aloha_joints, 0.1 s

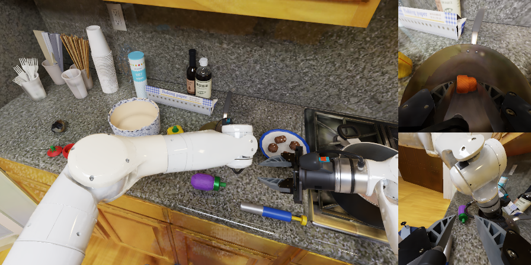R joints -50 -44 70 -85 31 13 84, 457 -104 164, 10 93 -34, 99 -5 15, 36. L joints -4 -84 19 -64 -145 5 66, 657 20 21, 66 15 -74, 22 -98 0, 40. Camera 87 -15 668, 68 15 -72, 21 -98 0
[-0.063, -1.463, 0.332, -1.118, -2.530, 0.081, 1.149, 0.51, -0.872, -0.760, 1.229, -1.480, 0.540, 0.221, 1.464, 0.46]

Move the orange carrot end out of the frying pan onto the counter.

[-0.075, -1.455, 0.328, -1.134, -2.535, 0.090, 1.152, 0.01, -0.872, -0.760, 1.229, -1.480, 0.540, 0.221, 1.464, 0.46]
